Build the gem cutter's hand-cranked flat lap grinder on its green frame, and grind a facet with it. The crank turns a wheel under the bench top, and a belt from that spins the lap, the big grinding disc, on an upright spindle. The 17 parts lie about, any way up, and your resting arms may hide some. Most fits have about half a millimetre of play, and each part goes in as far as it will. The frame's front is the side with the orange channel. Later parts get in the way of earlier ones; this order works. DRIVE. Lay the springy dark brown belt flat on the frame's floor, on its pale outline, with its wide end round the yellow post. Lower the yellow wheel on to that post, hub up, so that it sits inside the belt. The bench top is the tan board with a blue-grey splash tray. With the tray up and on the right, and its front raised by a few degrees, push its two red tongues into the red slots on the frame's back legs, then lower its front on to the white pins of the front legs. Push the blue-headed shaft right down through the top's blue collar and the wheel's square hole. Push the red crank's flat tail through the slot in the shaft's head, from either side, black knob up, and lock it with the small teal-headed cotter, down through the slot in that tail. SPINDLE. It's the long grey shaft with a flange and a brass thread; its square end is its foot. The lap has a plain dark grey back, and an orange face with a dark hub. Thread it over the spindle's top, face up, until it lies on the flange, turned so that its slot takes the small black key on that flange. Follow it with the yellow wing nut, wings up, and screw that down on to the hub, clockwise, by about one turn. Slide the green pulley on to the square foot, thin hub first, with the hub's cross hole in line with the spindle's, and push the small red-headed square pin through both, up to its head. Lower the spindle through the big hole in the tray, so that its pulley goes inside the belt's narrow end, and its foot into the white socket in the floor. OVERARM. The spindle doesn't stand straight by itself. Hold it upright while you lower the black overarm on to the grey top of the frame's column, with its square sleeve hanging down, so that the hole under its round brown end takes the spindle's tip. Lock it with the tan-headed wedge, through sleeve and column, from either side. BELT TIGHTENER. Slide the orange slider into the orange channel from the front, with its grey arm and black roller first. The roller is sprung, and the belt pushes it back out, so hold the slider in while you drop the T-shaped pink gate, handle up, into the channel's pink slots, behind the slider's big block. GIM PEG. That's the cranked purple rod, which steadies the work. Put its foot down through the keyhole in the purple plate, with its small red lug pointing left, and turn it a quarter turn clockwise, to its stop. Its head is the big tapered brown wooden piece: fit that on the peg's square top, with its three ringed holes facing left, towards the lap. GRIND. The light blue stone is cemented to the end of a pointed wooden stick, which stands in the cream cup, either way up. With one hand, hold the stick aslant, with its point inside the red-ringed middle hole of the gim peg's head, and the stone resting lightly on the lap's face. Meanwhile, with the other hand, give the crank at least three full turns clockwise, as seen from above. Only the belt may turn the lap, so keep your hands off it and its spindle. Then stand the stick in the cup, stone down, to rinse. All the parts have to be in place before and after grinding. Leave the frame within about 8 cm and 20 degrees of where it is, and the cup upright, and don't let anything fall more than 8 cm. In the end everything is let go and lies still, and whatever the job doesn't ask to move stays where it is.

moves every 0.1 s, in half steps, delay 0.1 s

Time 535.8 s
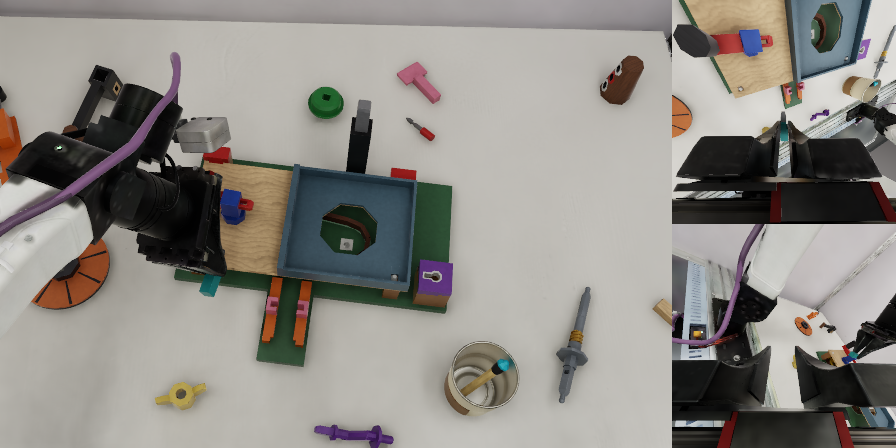C564 R459687265410506542532443576039 L476683328544587521589461475012

R514460396492458509500 L573434445503532466490
R517462396492458509500 L571440444503532466490
R521464396493458507500 L552450458503524473490
R526464397491458506500 L536458471506518480490
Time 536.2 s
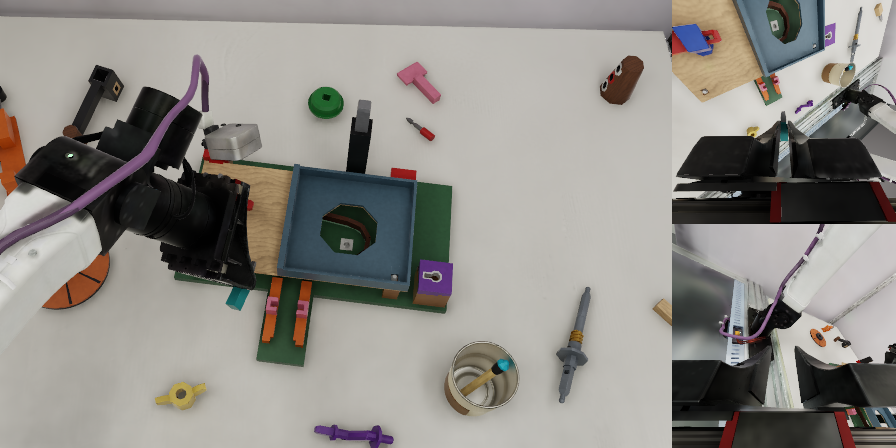C564 R460685249403506522515444582038 L485677321557581513579450465012

R529466399492460504500 L521464483507512486490
R536464399492458504500 L515468488509510487490
R541466400492458504500 L515468488508508488490
R543470404492458504500 L514468490509508489490
